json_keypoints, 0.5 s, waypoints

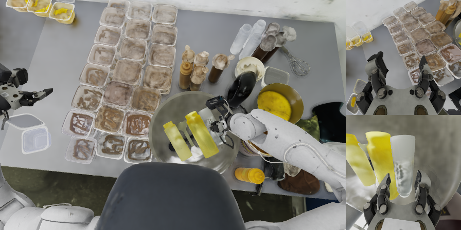R 386 -170 91, 17 33 -93, 52 -83 -20, 67. L 409 469 344, 80 -35 -49, -46 -88 -13, 86. Camera 192 -2 907, 26 3 -97, 11 -99 0
{"right": {"points": [366.6, -210.1, 202.7, 363.7, -134.0, 100.2, 409.1, -206.5, 82.4]}, "left": {"points": [312.8, 510.6, 402.4, 384.7, 422.3, 337.3, 433.4, 515.3, 351.1]}}

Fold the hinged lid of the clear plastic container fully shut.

{"right": {"points": [363.0, -216.3, 236.5, 359.7, -139.6, 134.2, 405.7, -213.0, 116.0]}, "left": {"points": [405.5, 573.1, 420.3, 435.7, 511.7, 308.6, 509.6, 579.5, 341.0]}}
